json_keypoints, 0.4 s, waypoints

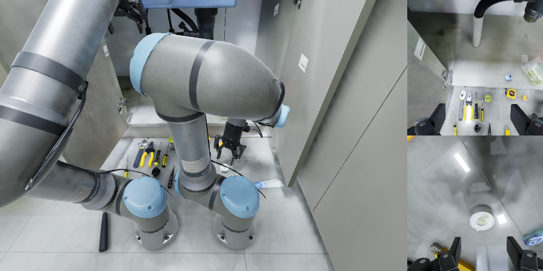R 272 -125 64, -32 21 -92, -55 -83 0, 65. L 369 208 568, 48 2 -88, 2 -100 -1, 88. Camera -344 -41 739, 76 1 -65, 0 -100 -2
{"right": {"points": [310.6, -150.7, 174.9, 295.6, -89.7, 64.3, 248.9, -160.2, 64.1]}, "left": {"points": [312.4, 205.4, 674.0, 370.8, 153.8, 568.0, 368.2, 261.3, 568.8]}}

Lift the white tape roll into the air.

{"right": {"points": [311.4, -150.3, 129.3, 296.0, -89.5, 18.8, 249.8, -159.6, 18.5]}}
